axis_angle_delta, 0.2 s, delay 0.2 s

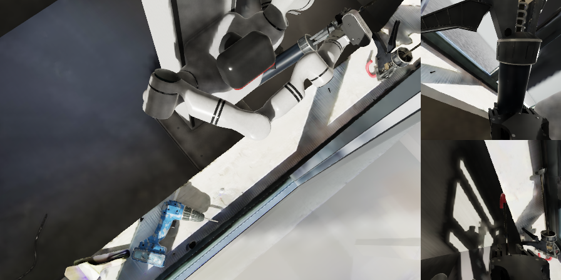R 123 378 405, -27 85 -45, 92 9 -39, 41. L 41 195 178, 82 -48 -31, -11 -67 74, 54. Camera 373 -369 1495, -19 15 -97, 62 78 0

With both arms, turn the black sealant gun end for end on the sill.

right position: -1.4 3.0 -2.6; rotation: -0.63 0.05 0.77 0.5; gripper: 4.0
left position: 0.0 -0.3 0.5; rotation: -0.62 -0.72 -0.32 1.0; gripper: 1.4
